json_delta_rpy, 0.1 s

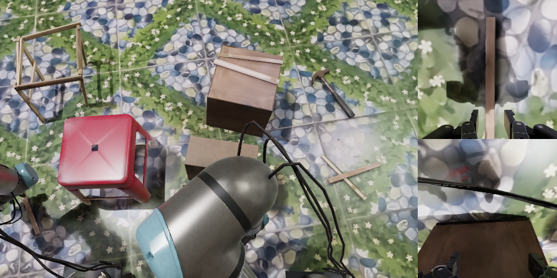R 334 0 130, 57 -14 -81, 22 97 -1, 88. L 296 715 57, 0 1 -100, -55 84 0, 37. Camera 124 -25 1156, 36 2 -93, 3 -100 -1

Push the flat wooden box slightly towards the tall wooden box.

{"right": {"position": {"x": -3.0, "y": -2.3, "z": -6.9}}}
